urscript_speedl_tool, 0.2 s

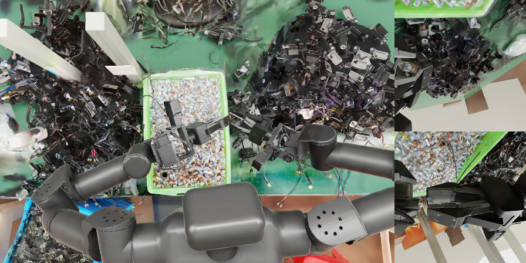R 117 1108 128, -84 22 49, 10 -84 54, 38. L 82 1082 111, 82 38 43, 47 -88 -11, 27. Camera 1321, 0 100 7, 100 0 0

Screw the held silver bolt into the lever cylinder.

speedl(in_tool([0.000, 0.000, 0.000, 0.00, 0.00, 0.00]), a=5) # right
rq_move(255) # right
speedl(in_tool([0.003, 0.000, 0.000, 0.00, 0.00, 0.00]), a=5) # left
rq_move(255) # left
